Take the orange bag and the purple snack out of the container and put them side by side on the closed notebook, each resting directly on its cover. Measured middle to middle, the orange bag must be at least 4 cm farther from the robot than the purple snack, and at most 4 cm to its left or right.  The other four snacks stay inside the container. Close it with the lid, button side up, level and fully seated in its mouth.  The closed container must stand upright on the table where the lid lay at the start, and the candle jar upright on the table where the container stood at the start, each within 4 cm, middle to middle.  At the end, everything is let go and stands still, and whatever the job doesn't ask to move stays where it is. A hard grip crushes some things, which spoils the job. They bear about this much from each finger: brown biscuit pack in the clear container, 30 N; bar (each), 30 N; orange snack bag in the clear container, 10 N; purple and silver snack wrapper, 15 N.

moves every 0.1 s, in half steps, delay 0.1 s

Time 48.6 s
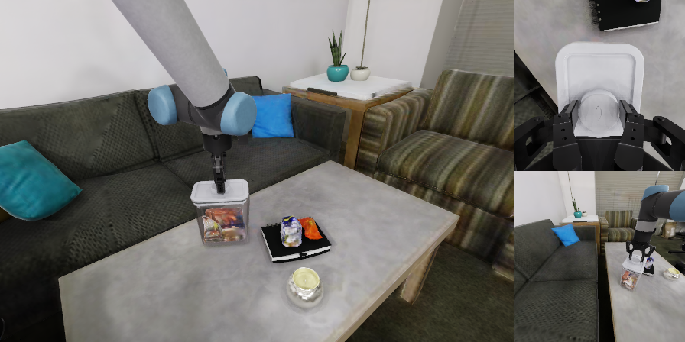C529 R472600411499600500509500400046

R503506500
R501504498
R500506500
R500506500
R503506500
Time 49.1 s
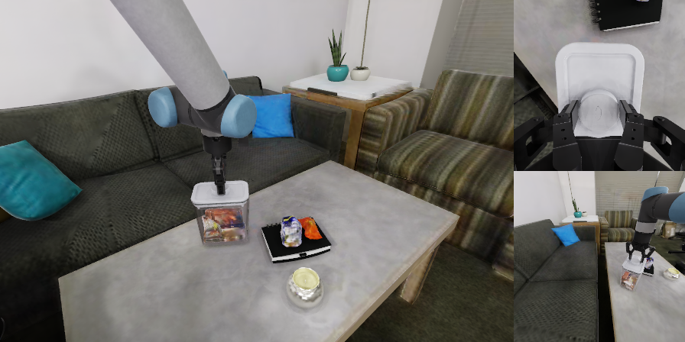C529 R472601411499600500509500400046

R503506500
R502506501
R500506500
R501506498
R501508498
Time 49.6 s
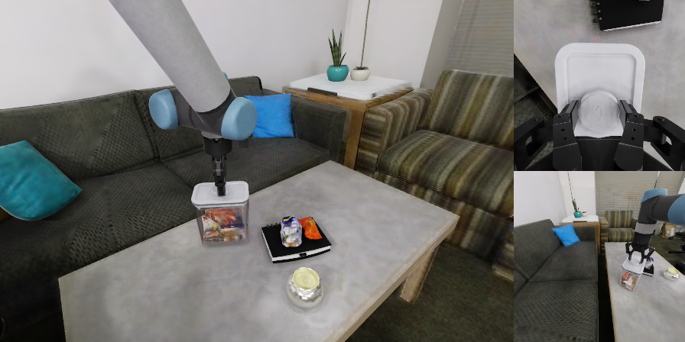C529 R472602411499600500509500400046

R501506498
R501504498
hold
hold
R499502492
R495500484
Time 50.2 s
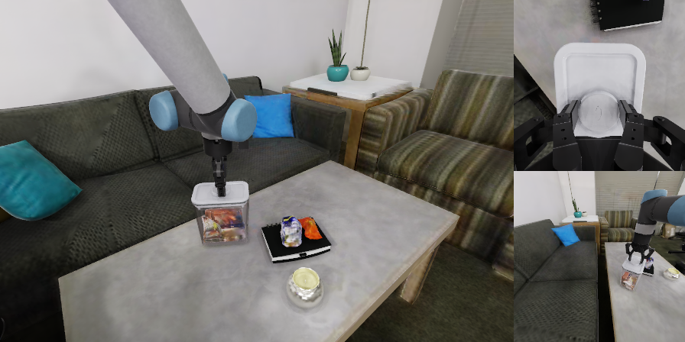C529 R472603411499600500509500400046

R492500474
R492496471
R492494471
R492494471
R493494469
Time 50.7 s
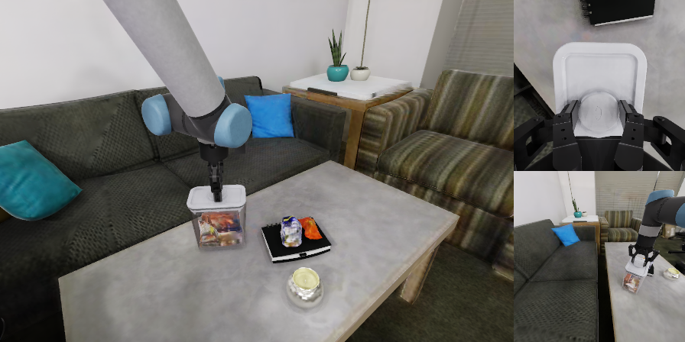C529 R470603404499600500509500400046

R493494469
R492494468
R493494469
R493494469
R493494469
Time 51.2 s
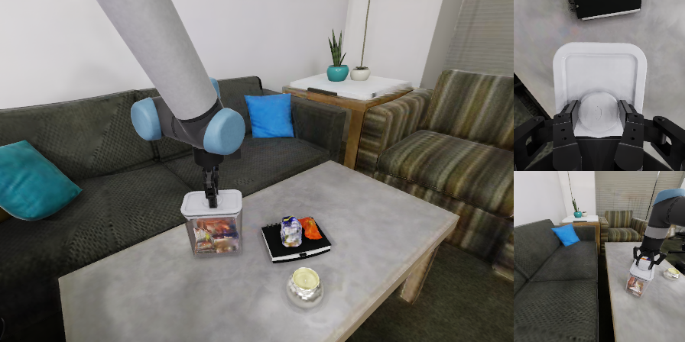C529 R468603398499600500509500400046

R492494468
R493494469
R493494469
R493494469
R492494471
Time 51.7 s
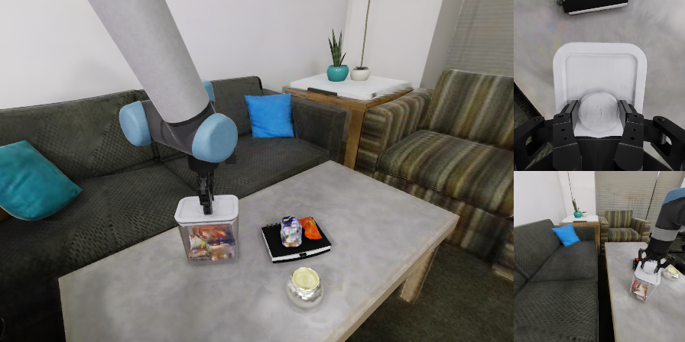C529 R466603391499600500509500400046

R492494471
R493494469
R493494469
R493494469
R493494469
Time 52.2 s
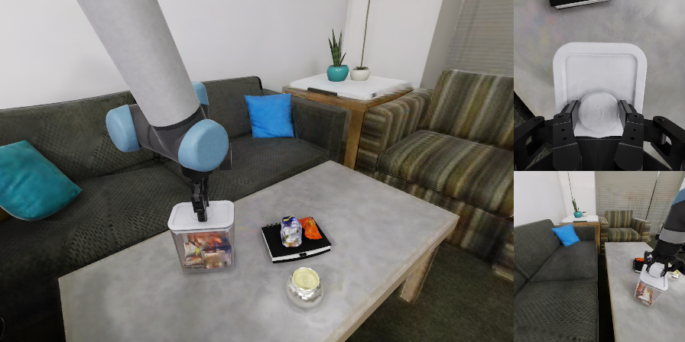C529 R463603384499600500509500400046

R493494469
R493494469
R493494469
R493494469
R492494471
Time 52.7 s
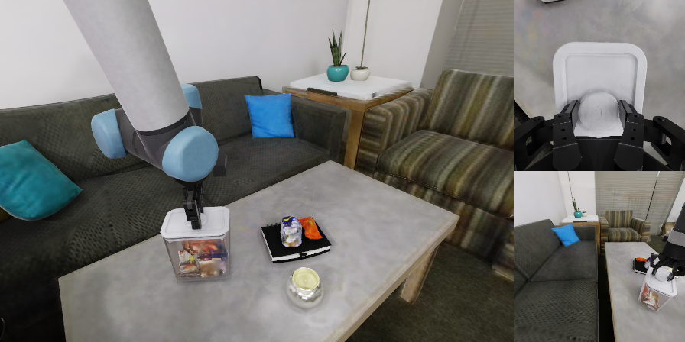C529 R461603378499600500509500400046

R492494471
R492494471
R493494469
R493494469
R495494471
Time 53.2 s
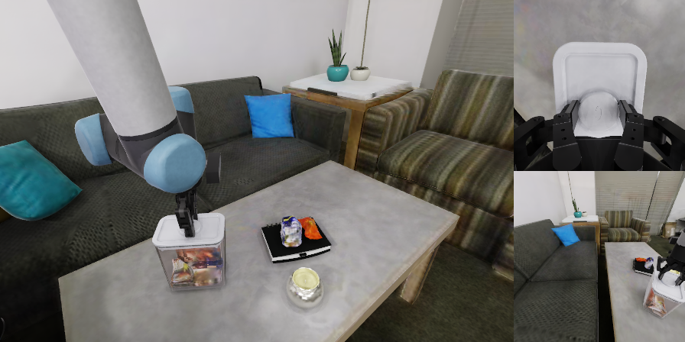C529 R459603370499600500509500400046

R495494471
R493494469
R493494469
R494494472
R494494475
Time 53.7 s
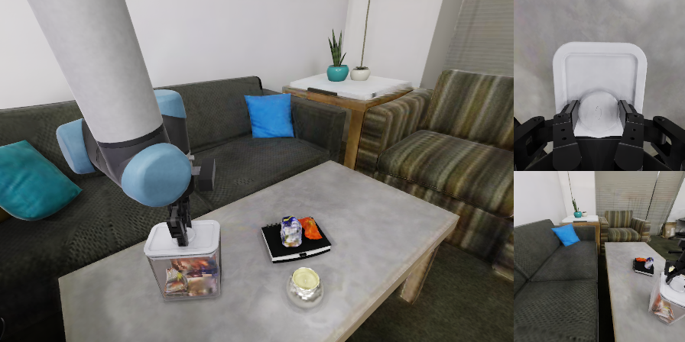C529 R457603364499600500509500400046

R496494476
R498494480
R502494491
R505494504
R505494506500500497520
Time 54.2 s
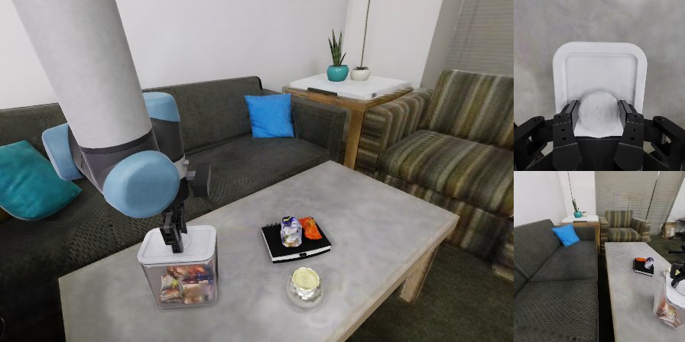C529 R456603360499600500509500400046

R504494505500500497520
R503494502501500498520
R503494502500500500515
R503494502
R503496502
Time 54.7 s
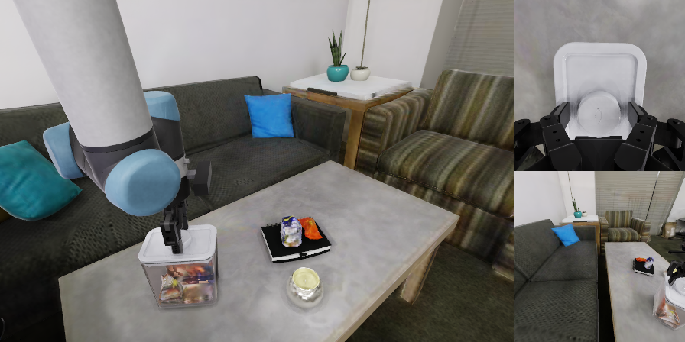C529 R456603361500600500509500400066

hold
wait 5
R500492500500500500508
R500484500500500500508
R500474500500500500519
R498470499500500500512
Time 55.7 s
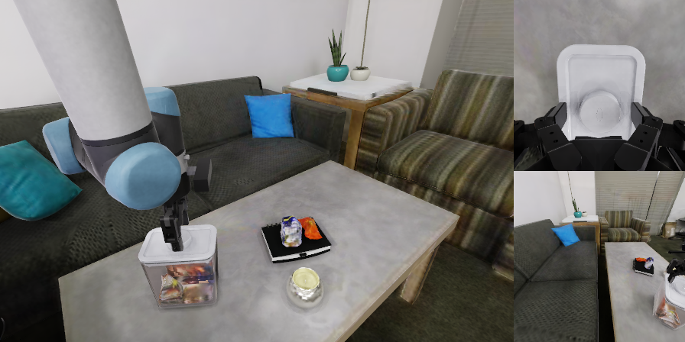C529 R456600361500600500509500400074

R498466499500500500511
R498472499
R498484499
R497496498
hold
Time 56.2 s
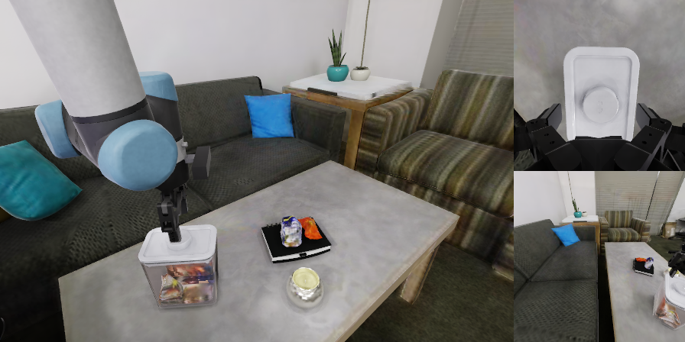C529 R456595361500600500509500400085

hold
hold
hold
R516504502500496500500
R559516505500488500500
R610532505500478500500
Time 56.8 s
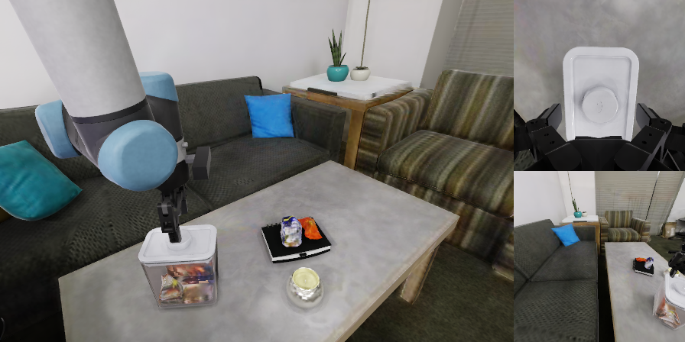C529 R460595361500600500512500401085

R641544498500474500500
R639544491499474502500
R600534489499480502500
R547520491499490502500
R509510495
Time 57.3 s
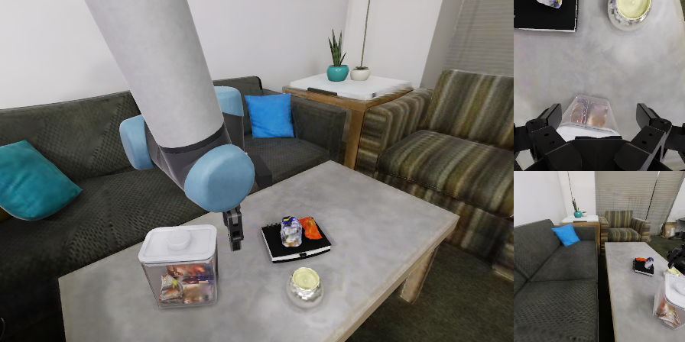C529 R485602361501600500528500404085

R497508498
R497508498
R497508498
R497504498
hold
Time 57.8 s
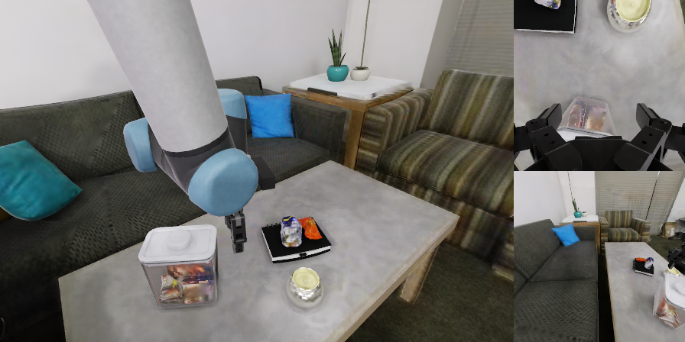C529 R485603361500600500528500404085

R510508500500498500500
R545524504500490500500
R588546507500480500500
R625564508500472500500
R643574502500468500500
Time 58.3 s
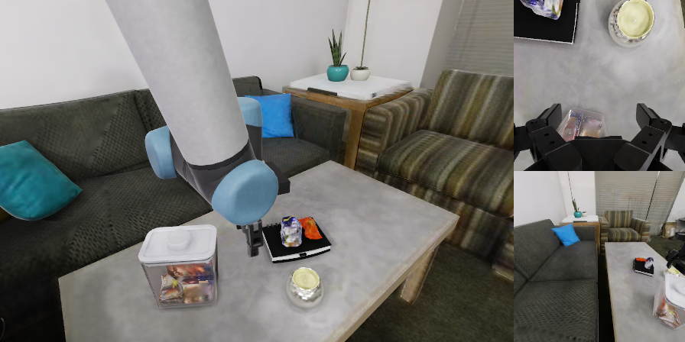C529 R495608362500600500535500406085

R647576493500468500500
R633572485499470502500
R609558483499474502500
R571538487500482500500
R532518492500492500500
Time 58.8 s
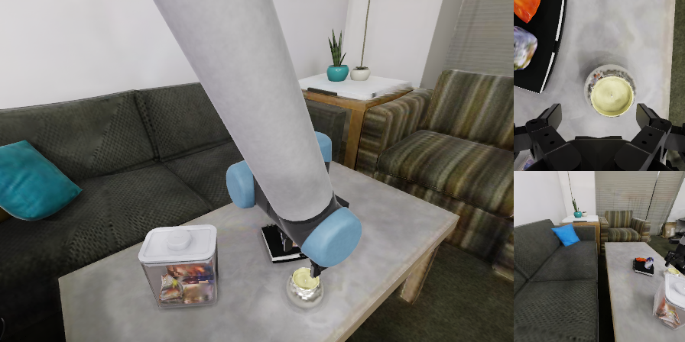C529 R525623360500600500557500418085

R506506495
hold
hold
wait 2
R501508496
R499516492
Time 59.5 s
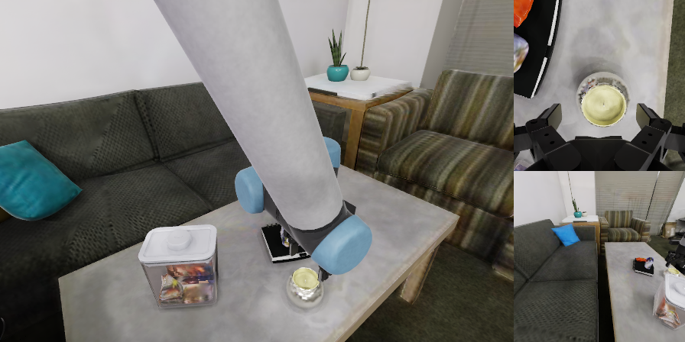C529 R526624359500600500557500418085

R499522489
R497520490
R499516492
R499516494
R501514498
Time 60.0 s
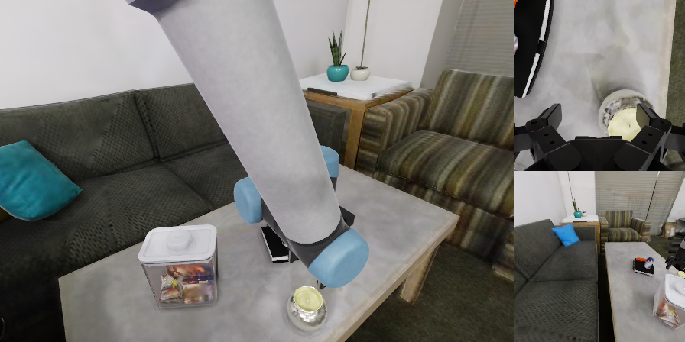C529 R525629357499600500557500418085

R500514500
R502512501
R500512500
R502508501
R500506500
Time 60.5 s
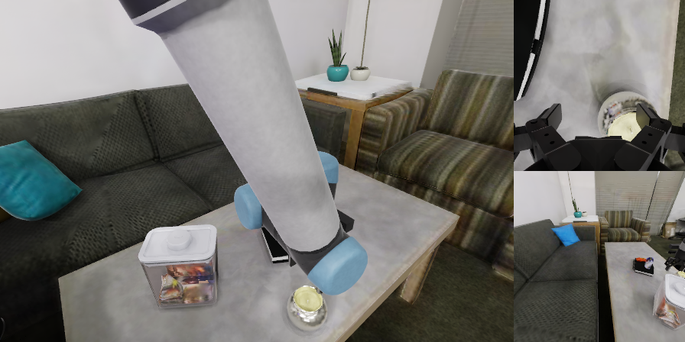C529 R525631357499600500557500418085

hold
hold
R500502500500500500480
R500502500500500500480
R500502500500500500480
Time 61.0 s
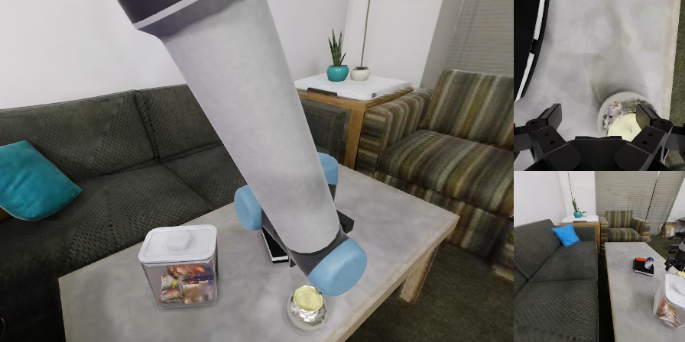C529 R526631357500600500557500418071

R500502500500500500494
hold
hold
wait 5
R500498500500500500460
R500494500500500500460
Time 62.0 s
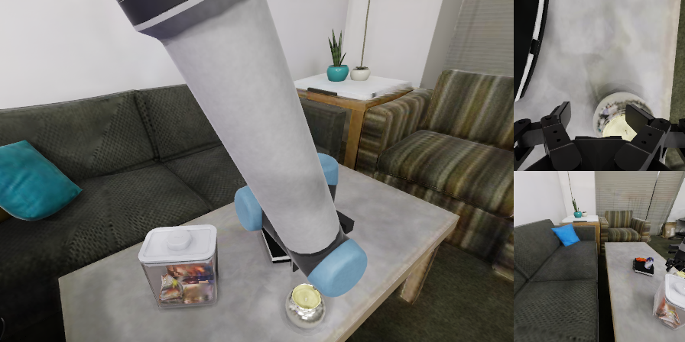C529 R526632357500600500557500418065

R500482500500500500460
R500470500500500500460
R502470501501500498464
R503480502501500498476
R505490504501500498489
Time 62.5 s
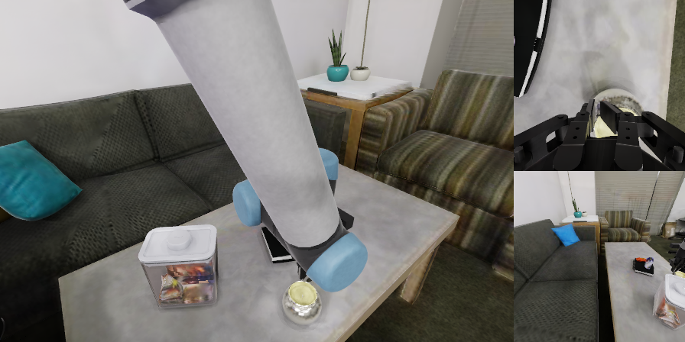C529 R525629357500600500557500418008

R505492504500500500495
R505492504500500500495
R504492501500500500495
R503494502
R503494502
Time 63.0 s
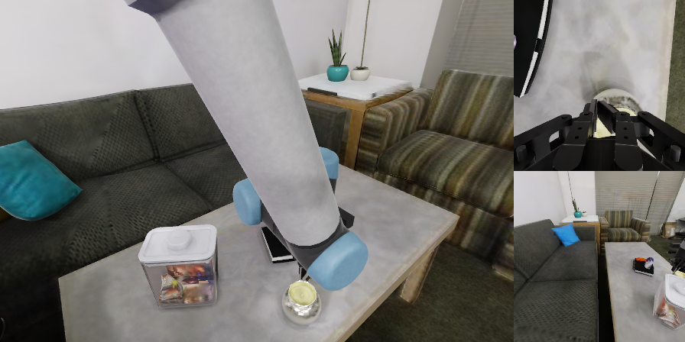C529 R525628357500600500557500418005

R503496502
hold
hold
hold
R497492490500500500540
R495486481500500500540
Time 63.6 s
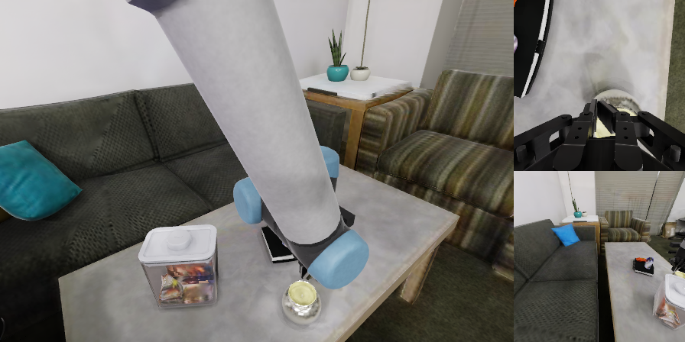C529 R525628357500600500557500418005

R493486479500500500540
R497492485500500500540
R497498488500500500540
R497498488500500500540
R497498488500500500536
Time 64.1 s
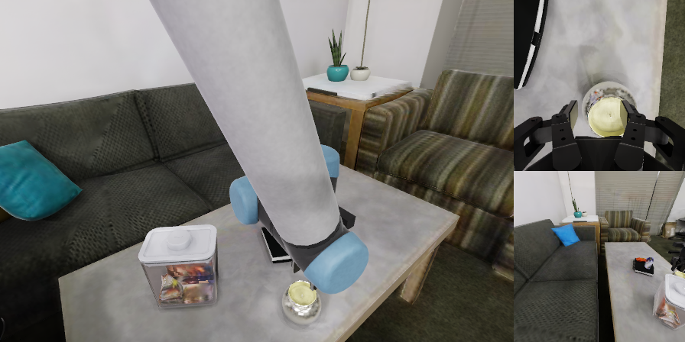C529 R524626353499600500557500418055

R497498488500500500524
R499500489501500498513
R497500490
R499500492
R499498492
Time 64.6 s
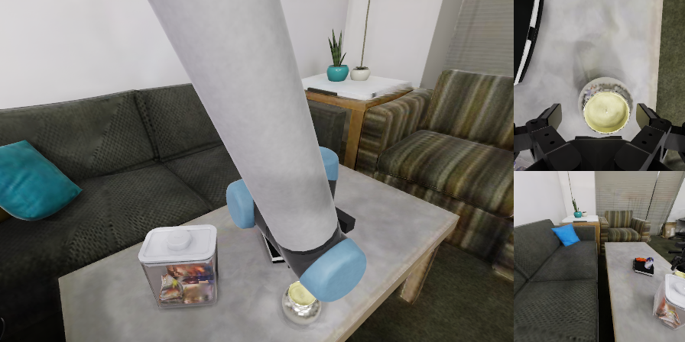C529 R523626351500600500557500418085

R499498492
R498498493
R498500493
R499500494
R501500493
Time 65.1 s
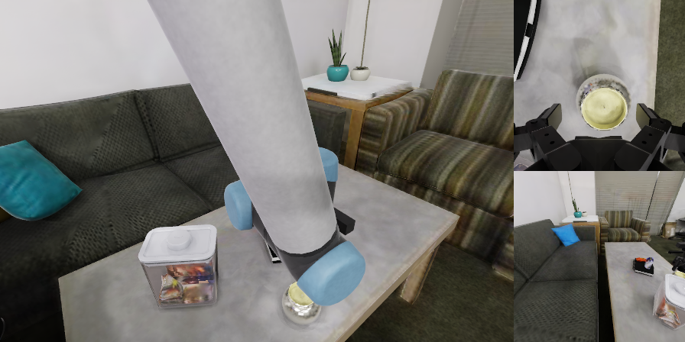C529 R523626350500600500557500418085

R499498494
R498498493
R498498493
R499500492
R501500493
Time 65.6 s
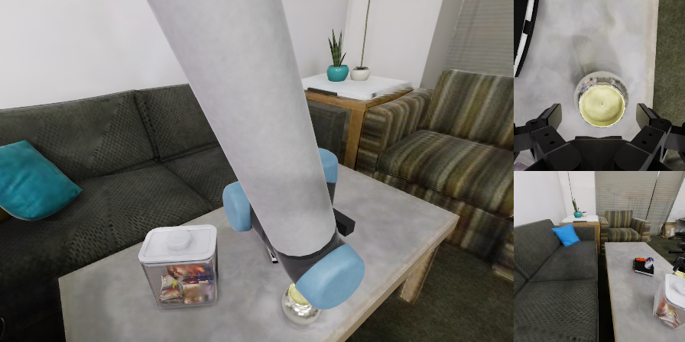C529 R523625349500600500557500418085

R499500494
hold
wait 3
R501504498
R500510497
R498514499
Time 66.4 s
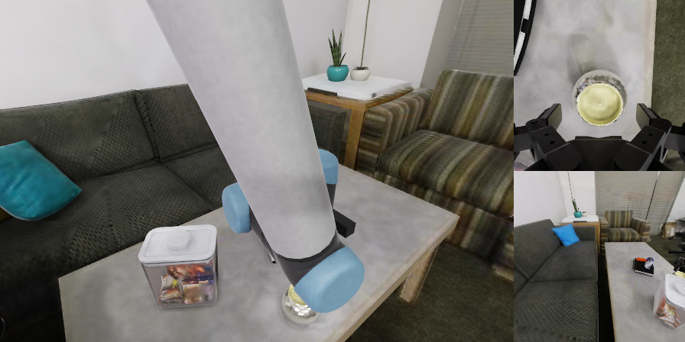C529 R523625348500600500557500418085

R495516496
R495516496
R495518496
R494518498
R494516498
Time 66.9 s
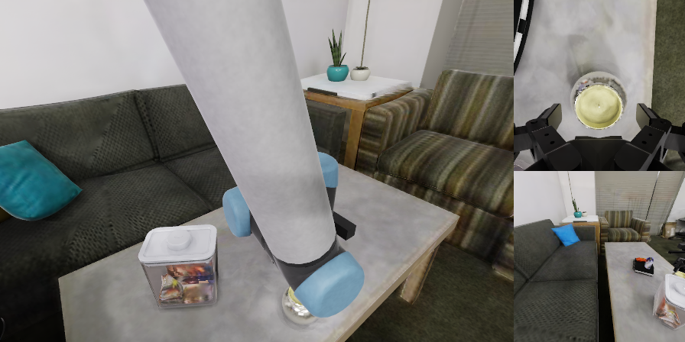C529 R523627348501600500557500418085

R492516497
R494516498
R494516498
R494516498
R492516497
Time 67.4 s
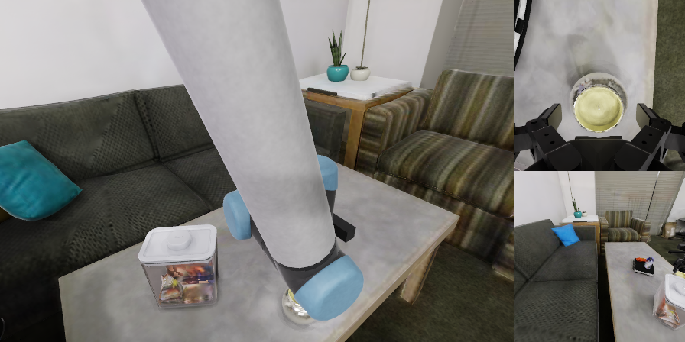C529 R523628348501600500557500418085

R492516497
R494516498
R494516498
R494516498
R492516497
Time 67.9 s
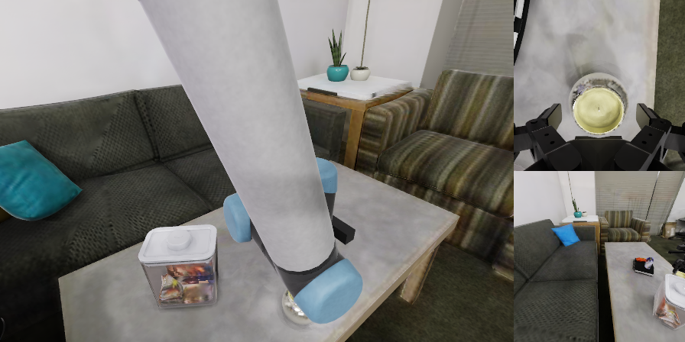C529 R523630348501600500557500418085

R494514498
R494514498
R494512498
R492512497
R492512497499500502480
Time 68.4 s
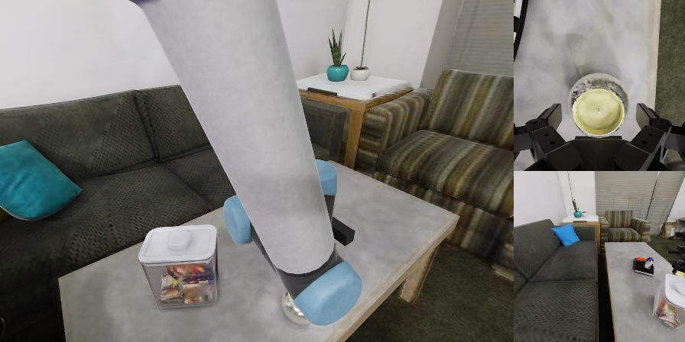C529 R523630348501600500557500418085

R492512497499500502480
R494508498499500502481
R497504498499500502494
hold
hold
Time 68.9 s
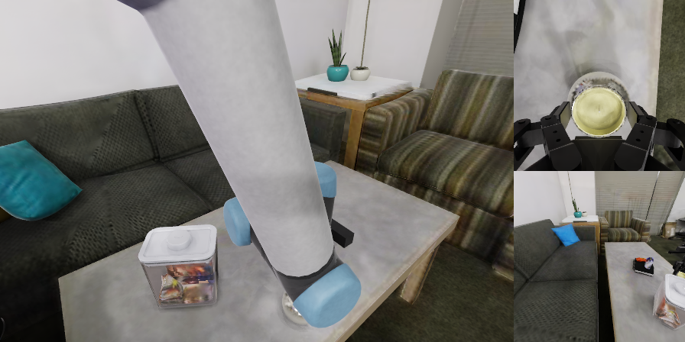C529 R523631348500600500557500418065

R497502500
R496502499
R497502498
R497502498
hold
R498502499
R498502499
R497502498
R497502498
R497502498
R497502498
hold
hold
R498502499
R498502499
R497502498
R497502498
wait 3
R498504499
R498506499
R498506499
R500500500
R500500500
hold
hold
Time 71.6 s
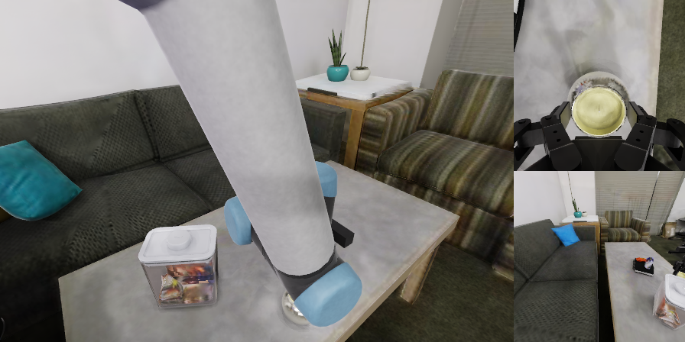C529 R522631347500600500557500418065

hold
hold
R502498501500500500460
R502498501500500500460
R502498501500500500460
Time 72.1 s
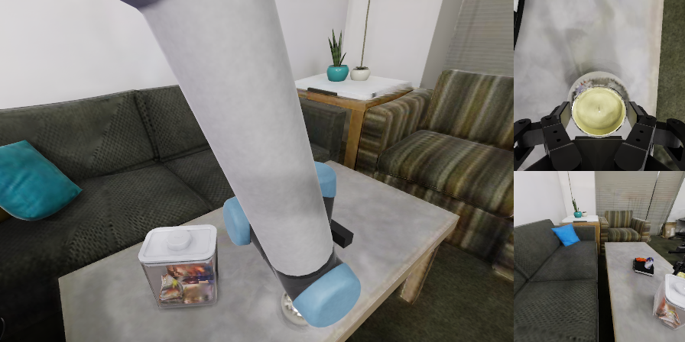C529 R522631347500600500557500418065

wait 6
R500496500
R500494500
R502484501
R503472502
R505470504
R505480504
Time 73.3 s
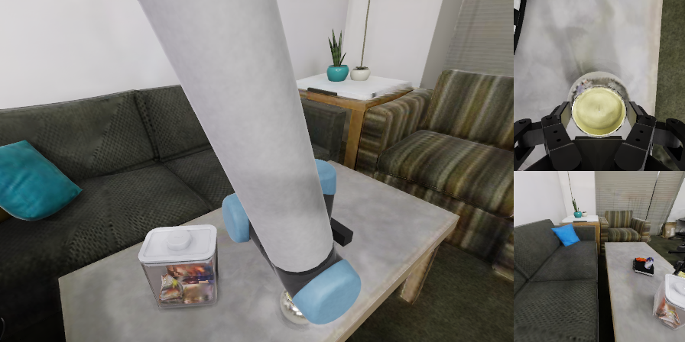C529 R521629347499600499557500418064

R508490503
R508492503
R506492505
R505494504
R503496502
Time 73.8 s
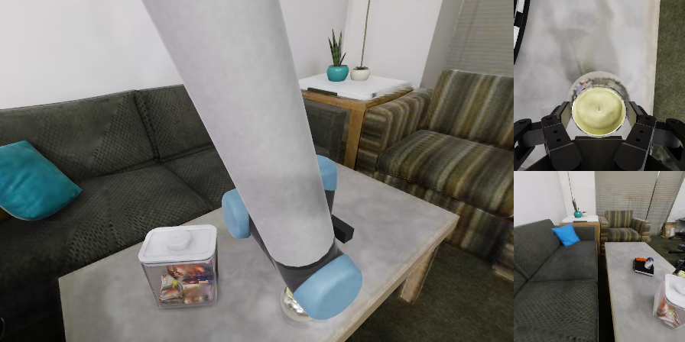C529 R522628347499600499557500418064

R504496501
R503498500
R502498501
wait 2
R471498534
R406492605
R341488663
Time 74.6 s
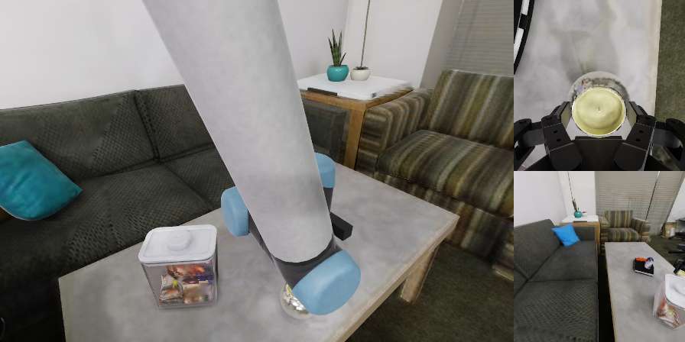C529 R517627354500600500557500418064

R342488648500498500490
R409494579
R473498522
hold
hold
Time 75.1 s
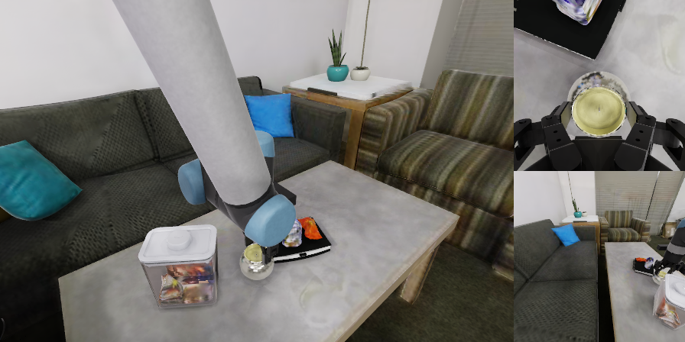C529 R497626372500600499558500418064

hold
R492502524
R469508582
R436514651
R403518690
R389516682
R408514629
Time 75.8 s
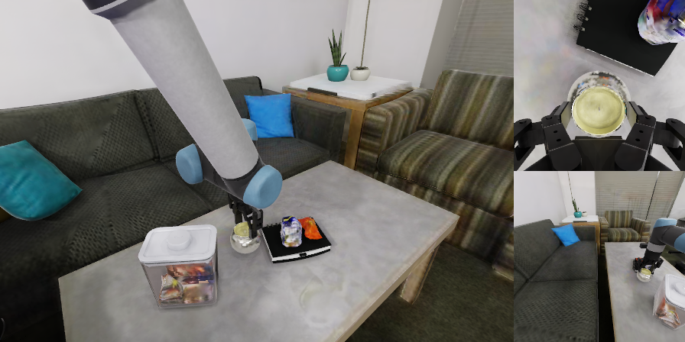C529 R486626399500600500558500418064

R450512558
R483512509
R493512492
R493512492
R493512492
R495510494
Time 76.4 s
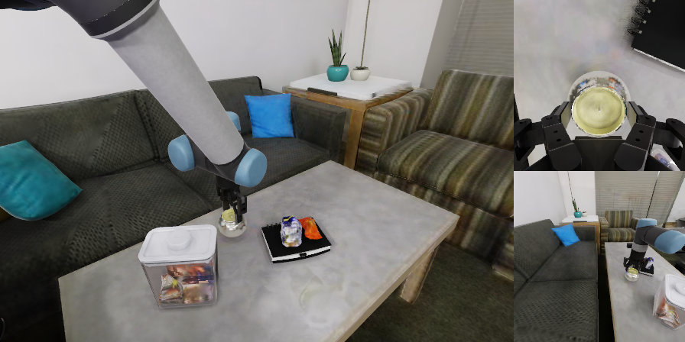C529 R478627411500600500558500418064

R496508495
R497504498
R498502499
hold
R500508500
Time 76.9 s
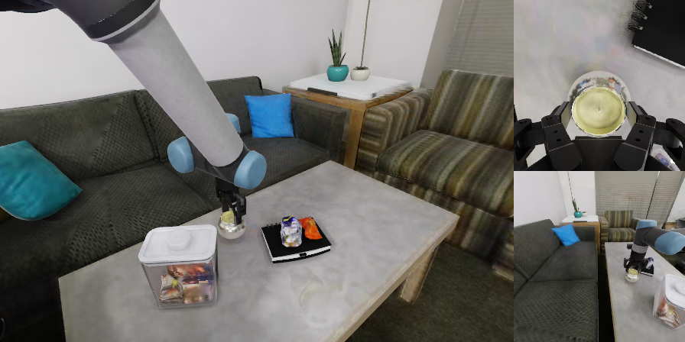C529 R478628411500600499558500418064

R500514500
R500518500
R500512500
R502508501
R502506501
R502504501
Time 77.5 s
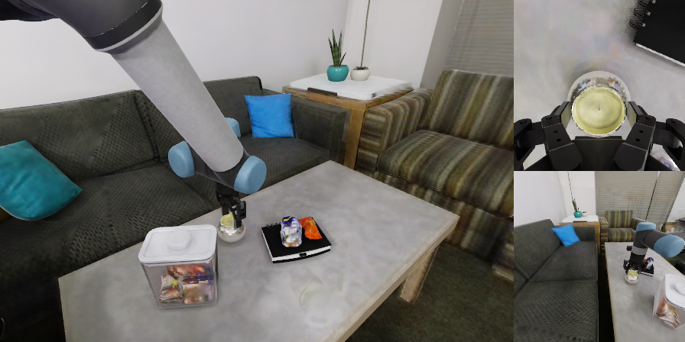C529 R477631410499600499558500418064

hold
R502500501501502498521
R502500501501502498521
R502500501501502498521
R500500500500500500516
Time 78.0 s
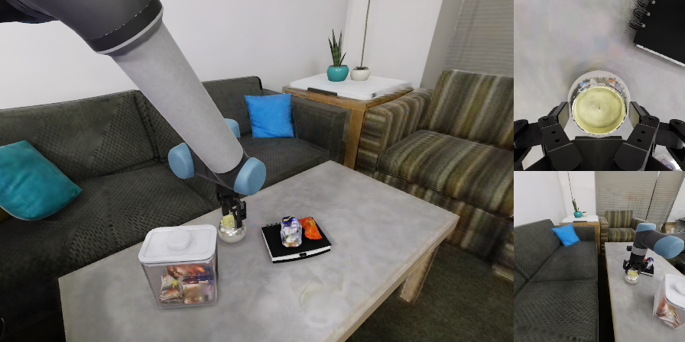C529 R478631411500600500557500418075

R500500500500500500505
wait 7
R500488500
R500476500
R500466500
R502466501
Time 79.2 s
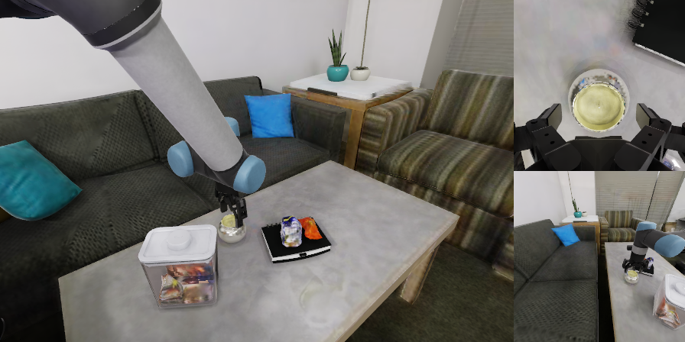C529 R477629410500600500557500418085

R502476504
R504484505
R504490505
R503492502
R502492504
R502492504
R503492502
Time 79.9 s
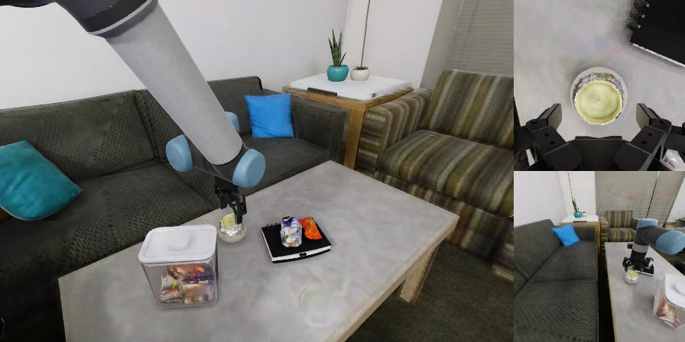C529 R477626410500600500557500418085

R503494502
hold
hold
hold
R503476502
R505418506
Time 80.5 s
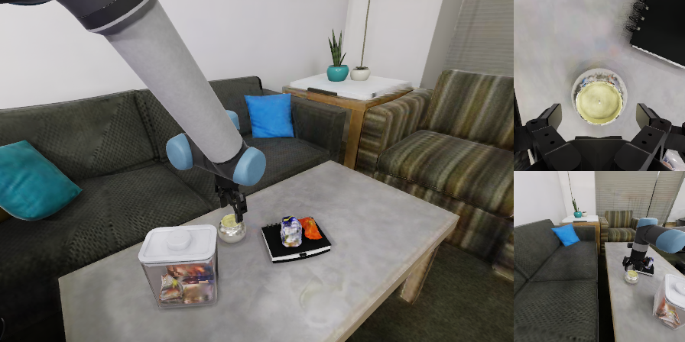C529 R478625411500600500557500418085

R507348508
R503306502
R496312495
R493364492
R495436494
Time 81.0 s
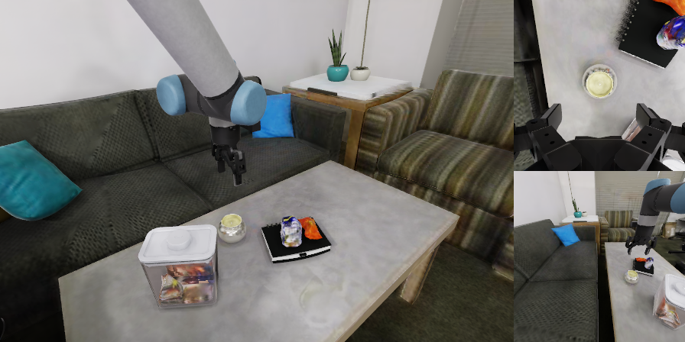C529 R478592411500600500557500418085

R498484499
R498502499
hold
hold
hold
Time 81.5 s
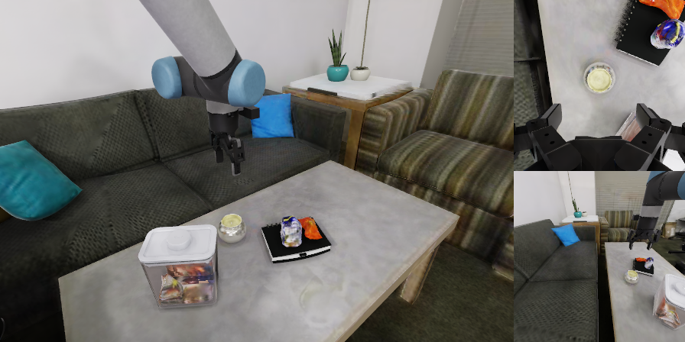C529 R478586411500600500557500418085

hold
hold
hold
hold
hold
